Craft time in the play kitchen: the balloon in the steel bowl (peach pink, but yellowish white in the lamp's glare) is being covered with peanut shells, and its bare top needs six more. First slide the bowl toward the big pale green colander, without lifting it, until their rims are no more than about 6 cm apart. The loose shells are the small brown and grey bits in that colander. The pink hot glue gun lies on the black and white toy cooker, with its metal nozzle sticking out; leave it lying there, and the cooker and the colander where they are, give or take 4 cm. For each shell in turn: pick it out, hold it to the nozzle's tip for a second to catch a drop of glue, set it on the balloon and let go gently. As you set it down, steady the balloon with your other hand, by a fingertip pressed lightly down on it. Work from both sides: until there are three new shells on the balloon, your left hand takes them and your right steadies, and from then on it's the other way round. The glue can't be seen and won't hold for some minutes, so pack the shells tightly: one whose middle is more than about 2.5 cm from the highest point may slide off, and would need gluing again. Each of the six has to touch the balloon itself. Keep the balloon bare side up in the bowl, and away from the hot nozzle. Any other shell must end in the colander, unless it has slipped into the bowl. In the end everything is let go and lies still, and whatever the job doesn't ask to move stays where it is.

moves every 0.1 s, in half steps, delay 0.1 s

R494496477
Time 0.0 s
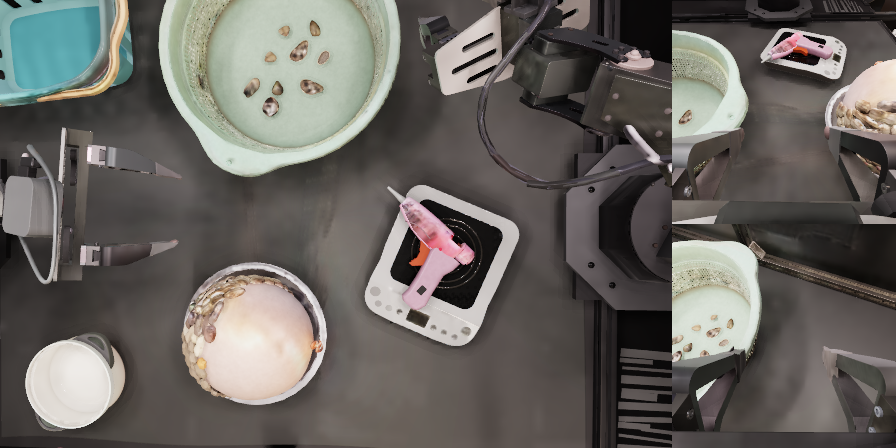C595 R521633302459570559412487454066 L448633250587548493507502600065

R486492456
R475484413498500498500
R466476386498504498500
R458472363495506495500
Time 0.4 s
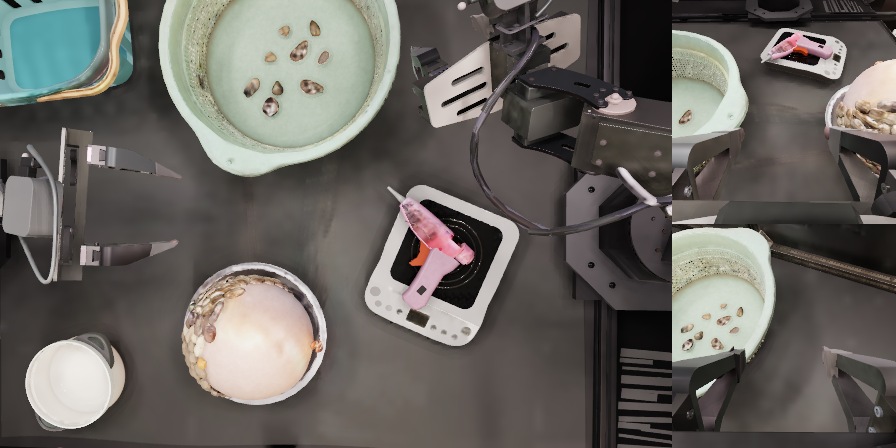C595 R518633292461571558411488456066 L448633250587548493507502600065

R451466356495506495500
R450470352493510493500
R450476350490512491500
R450478348488514490500
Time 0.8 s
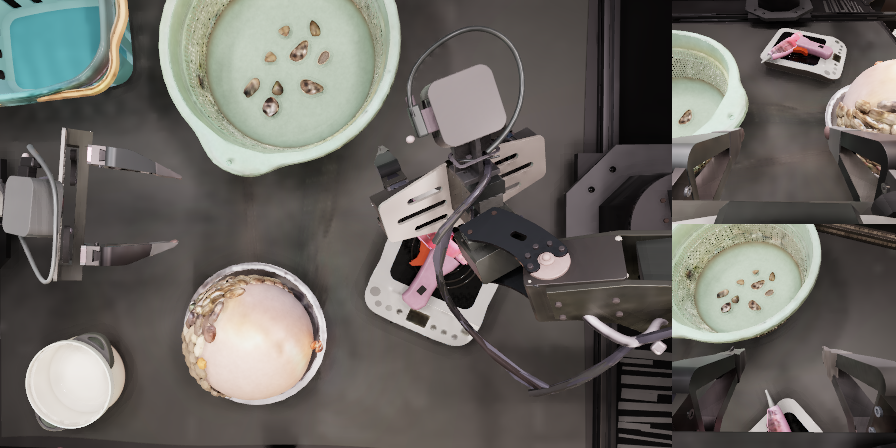C595 R509628262468575557408490461066 L448633250587548493507502600065

R448482349486516490500
R446486349486516490500
R446490349484516491500
R443492347485516493500
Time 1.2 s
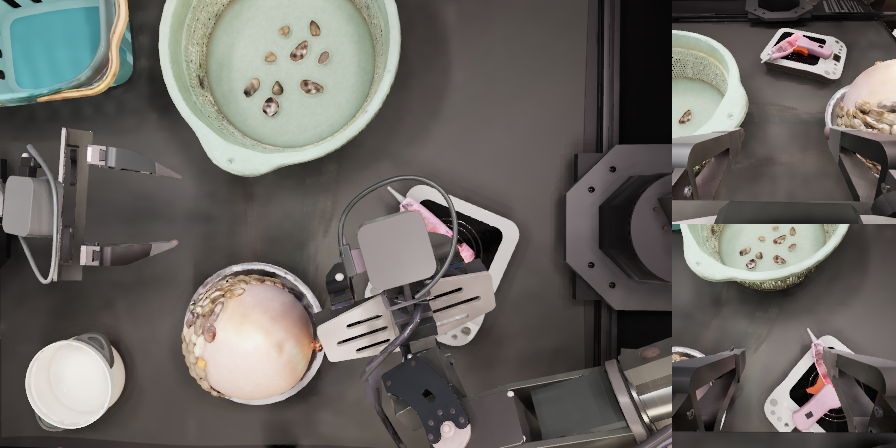C595 R501627239477581554405494469066 L448633250587548493507502600065

R441496348483516493500
R439502346483516493500
R436510351483516493500
R433522355483516495500
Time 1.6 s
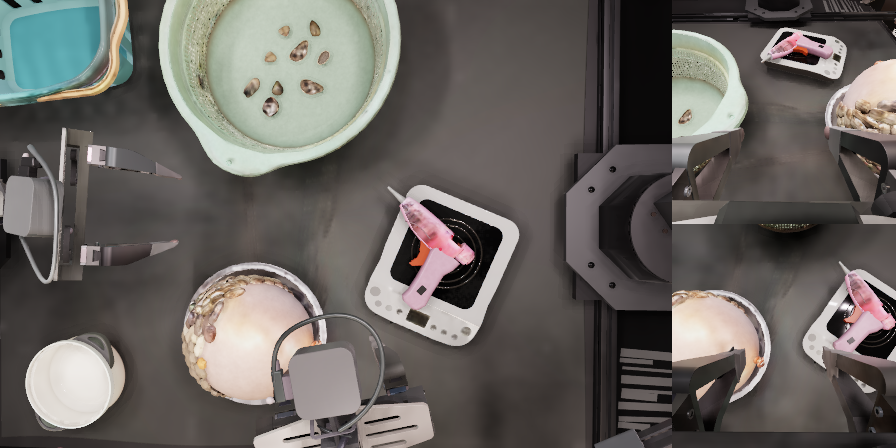C595 R491630212487586549402498478066 L448633250587548493507502600065

R430532362483514497500
R425556381482512501500
R422574400482510503500
R428588445487510504500
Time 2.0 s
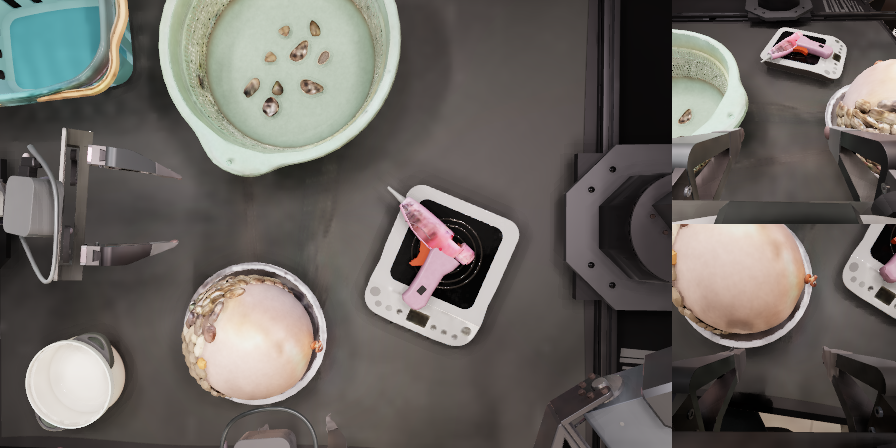C595 R478641189493590542401500485066 L448633250587548493507502600065

R436594481489508504500
R451572510494506501500
R461546523498504498500
R473508519
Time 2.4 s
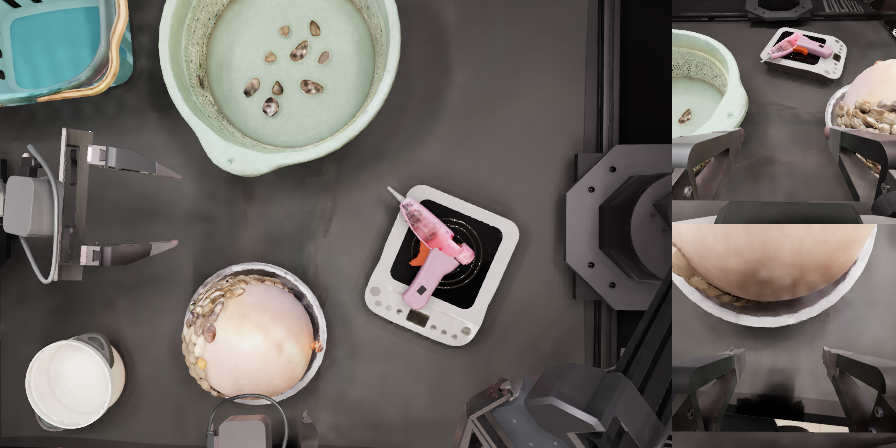C595 R470660184496592540401501488066 L448633250587548493507502600065

R485488505497502505500
R488474500495502507500
R489472498495502505500
R494474499497502505500
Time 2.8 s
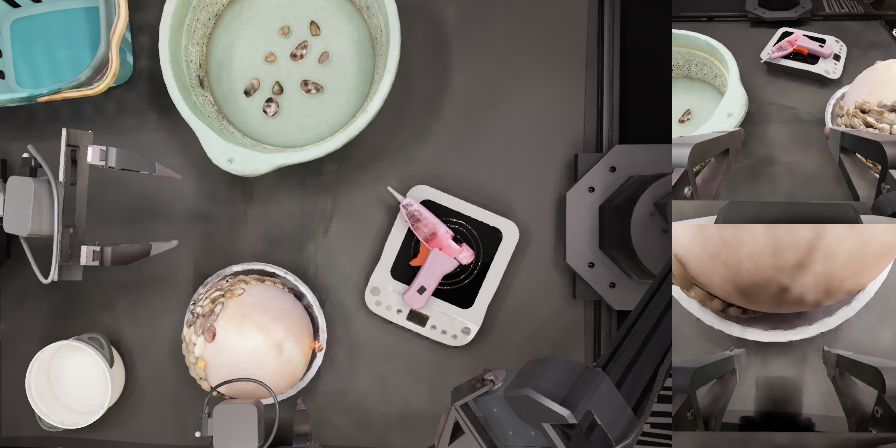C595 R468664186498592540401502489066 L448633250587548493507502600065

R492470499497502505500
R492474499497502505500
R494474499497502505500
R496480499
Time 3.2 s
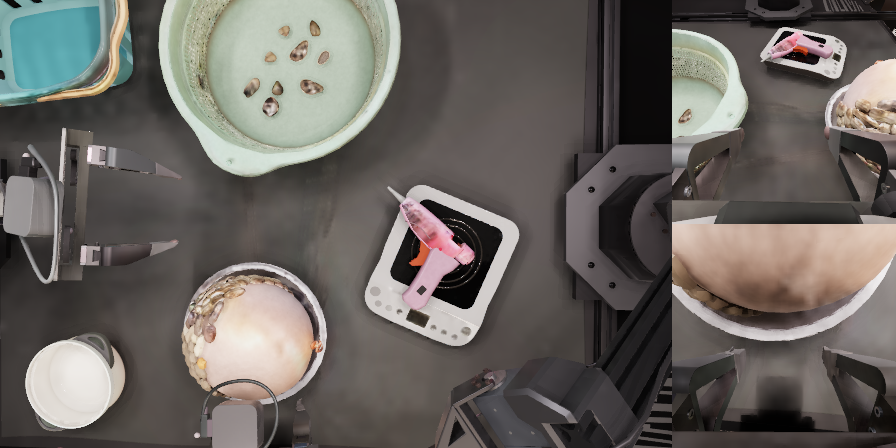C595 R468663186497592540401502489066 L448633250587548493507502600065

R496484499
R498492498
hold
hold
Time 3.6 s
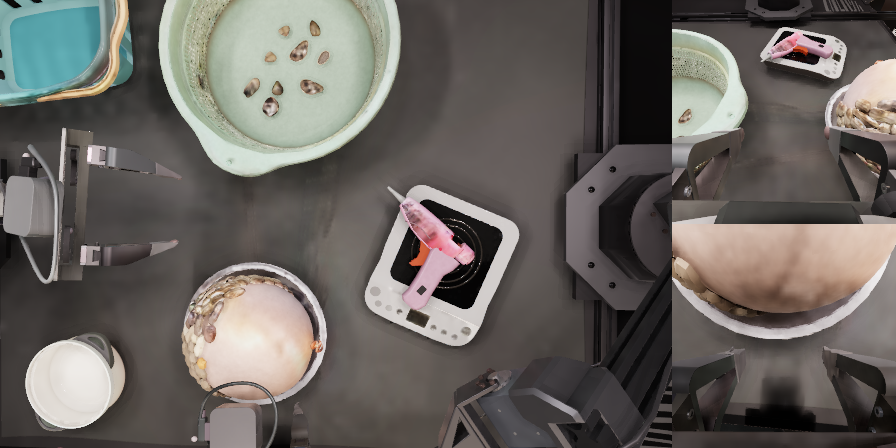C595 R467661186496592539401500489066 L448633250587548493507502600065

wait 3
R500500512
R498500523
R501500538
R505504550
R508504559
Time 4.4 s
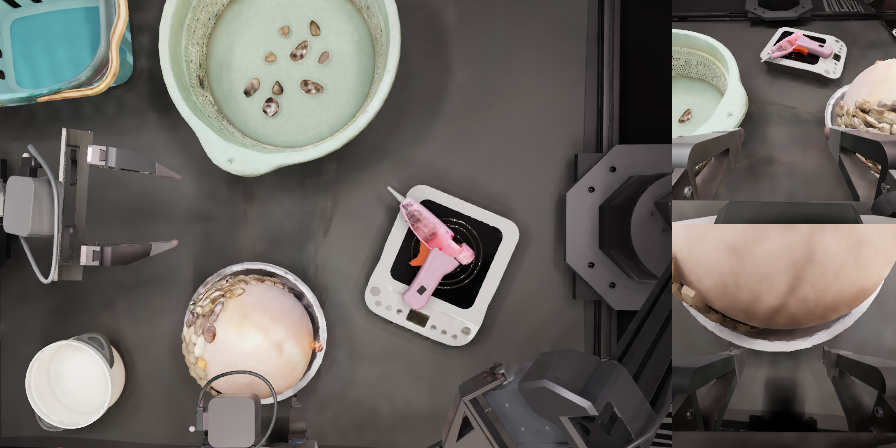C595 R467660189495593538400499490066 L448633250587548493507502600065

R510506567
R508508572
R510508571
R509512565
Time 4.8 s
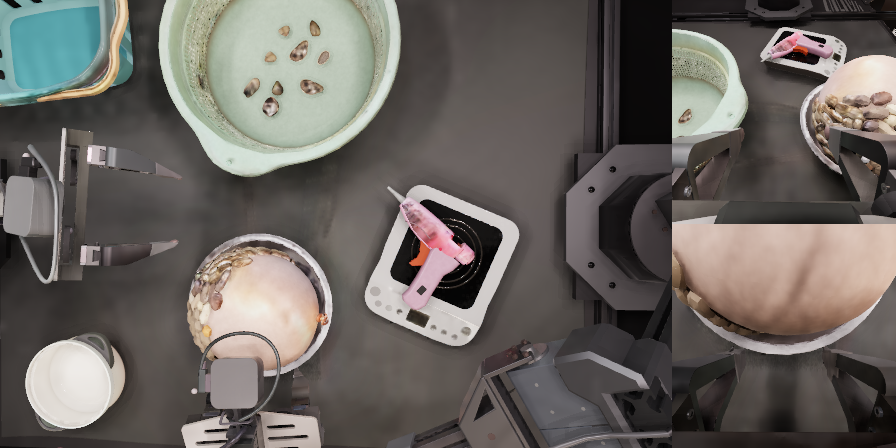C595 R468659199495593537401499490066 L448633250587548493507502600065

R510510557
R508510547
R509512539
R509512527
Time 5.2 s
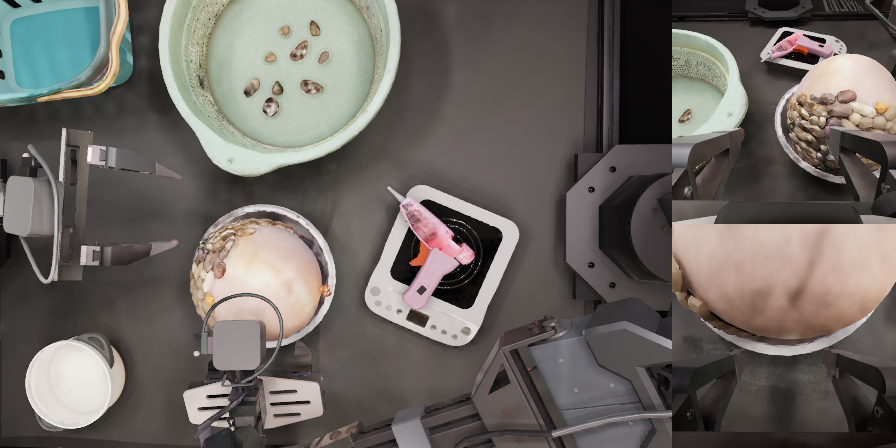C595 R468659208495593537400499490066 L448633250587548493507502600065

R506510513
R506510509
R506510509
R506512509
R506512509
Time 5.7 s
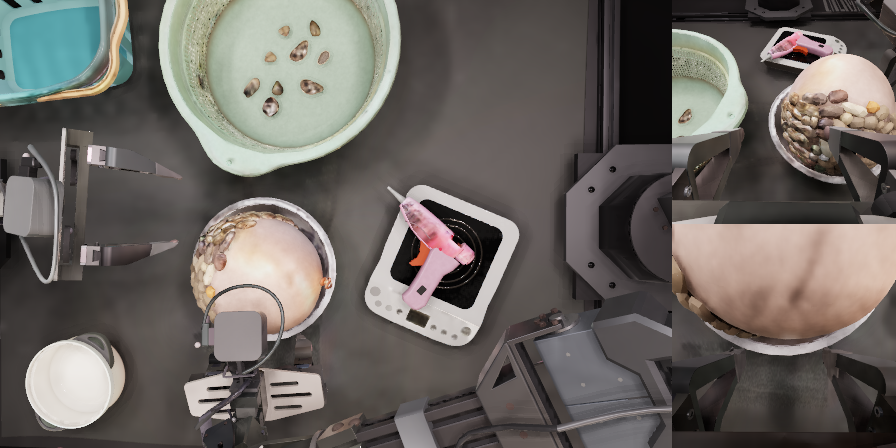C595 R469659209495593537401499490066 L448633250587548493507502600065

R505510505
R503508504
R503508504
R500506502
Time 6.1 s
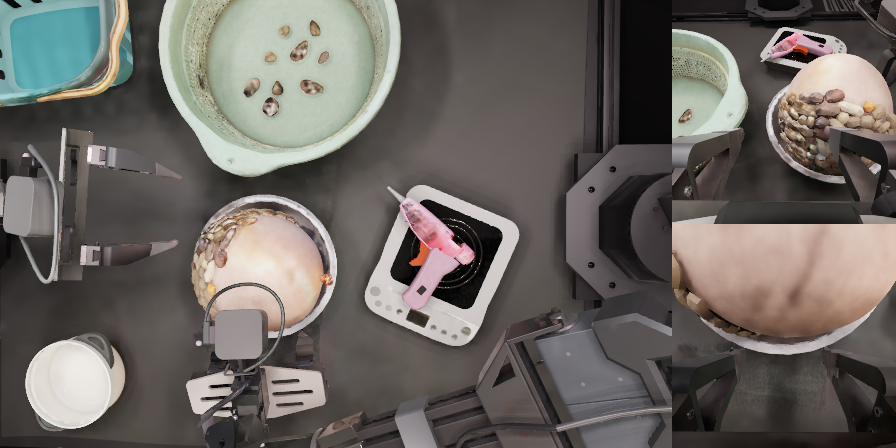C595 R469659210496592538401499490066 L448633250587548493507502600065

R500504500
R502504502
R502506500
R502506500
R502504500
R502504500
R502504498
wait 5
R500496486500498500460 L516496520507494503466
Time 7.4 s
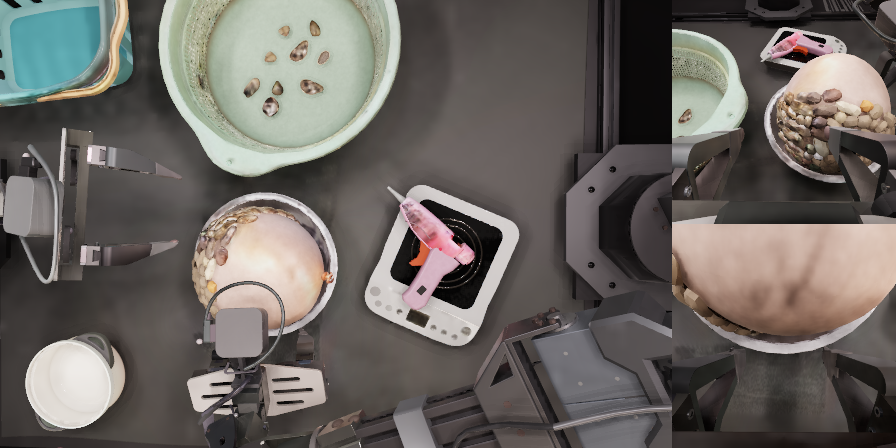C595 R469660210496592538401500490066 L448633250587548493507502600065

R501494471500498500460 L531492539511488504466
R502462465513492504460 L555486572518480509479
R503432459525486506473 L571478597525474514500
R512404476551468516485 L580480620528470522500
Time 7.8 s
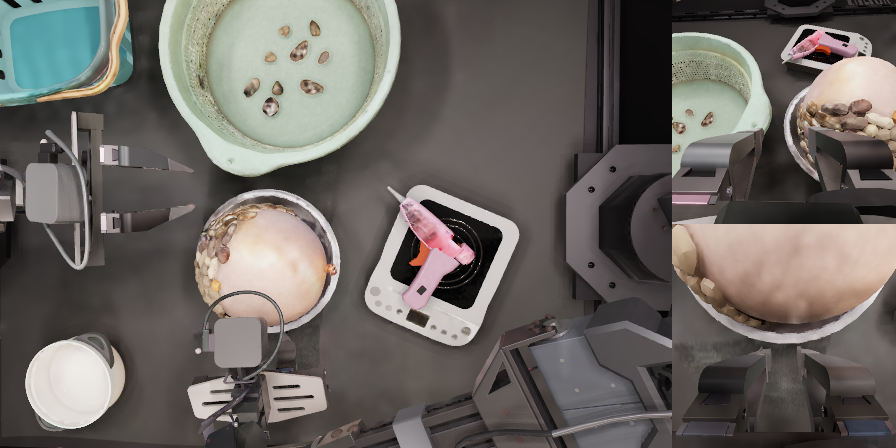C595 R470657209496590543401501488015 L454633258585553503499495600032

R516392499573454522500 L579480627527470528500
R516390532583442532500 L575490627521470539500
R515392552586438540500 L573496628516472548500
R511410573576438544500 L563508609504484560500
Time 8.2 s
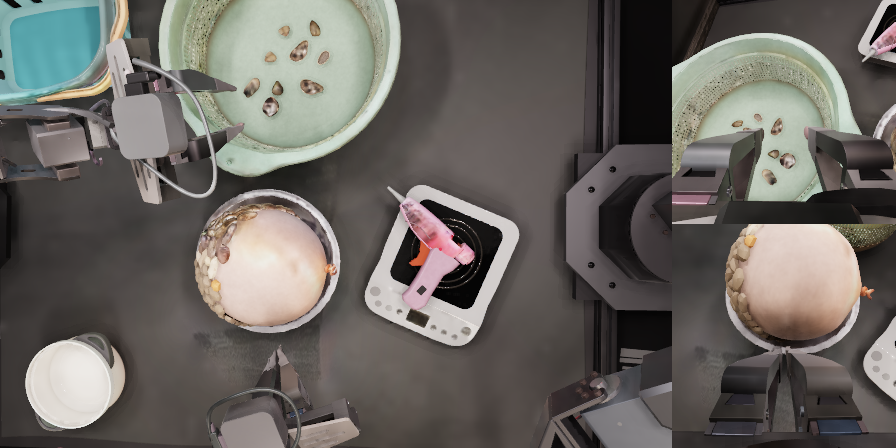C595 R474643211470562573408501461002 L467631280570567526487476596032

R510422583566438543500 L556514590495492568500
R509450574542456531500 L545524551481510566500
R506476558523474516500 L536528520470522560500
R503492532509488507500 L527538491462536549500
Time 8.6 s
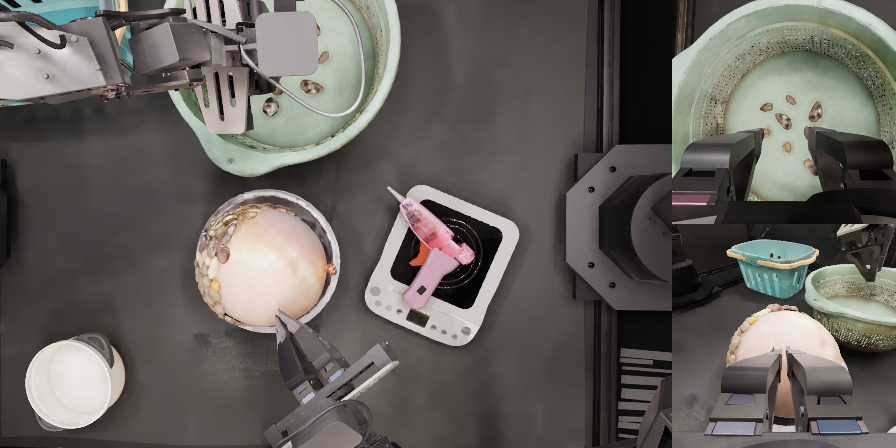C595 R476633224437525574424501435002 L476637294536590523499476597032

R501492516503494504500 L522544476458544542500
R500490502 L516566477470532523500
R500490500 L509586484481520509500
R500492498 L509574492492508499500
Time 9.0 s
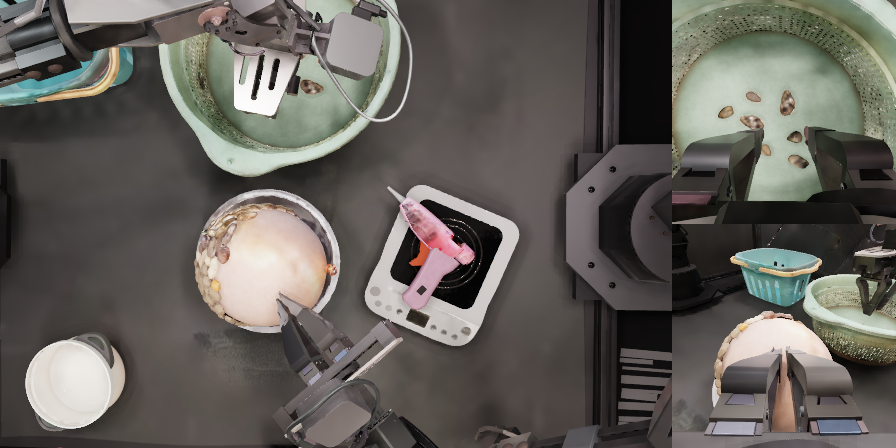C595 R476633227434523572426503432002 L479650291515599497523500597032

R500492498 L505562495
R500492498 L504528497
R500496500 L502504498
L502490500
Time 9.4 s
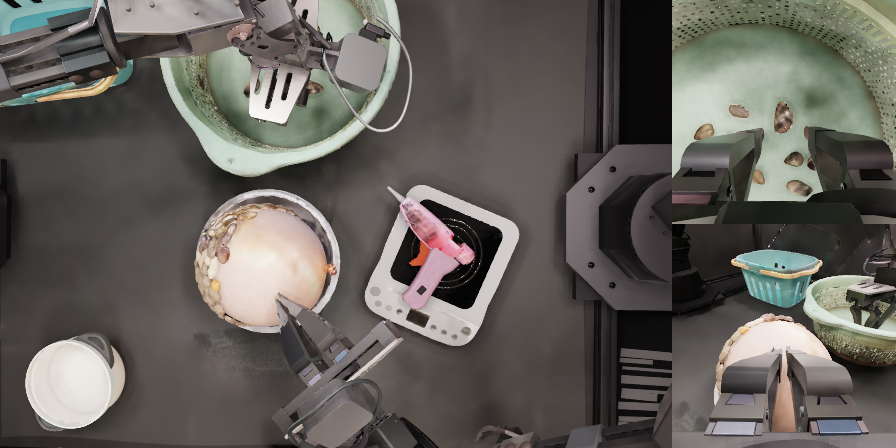C595 R476632227434522572427502432002 L480661290514599494525502597032

L502488498
L502486498
L502486498
L502486500
L504486501
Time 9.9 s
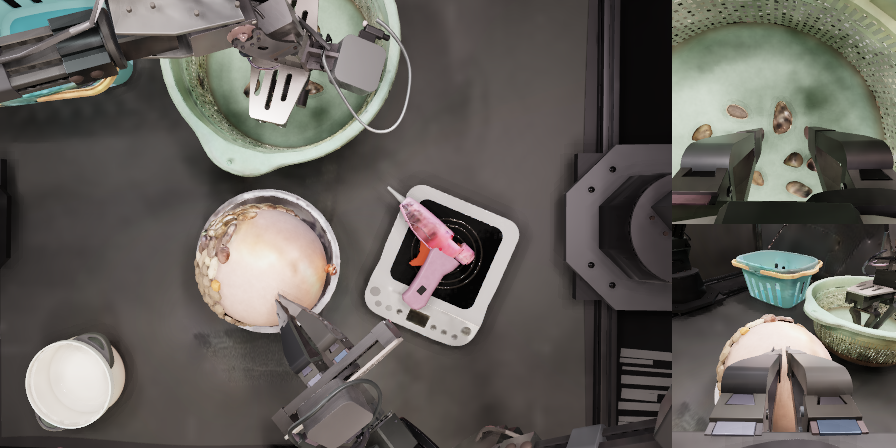C595 R476632227434522572427501432002 L479662290514599494525503597032

L504486501
L502484500
L502488502
L502494500
hold
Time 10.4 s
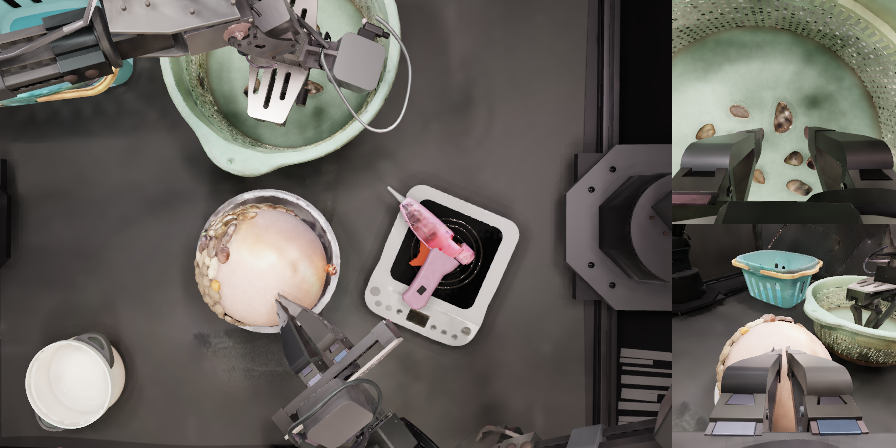C595 R476632227434522572427501432002 L480660290515599494525502597032

hold
L498504500
L498506500
L498512502
L498516500
L498518502
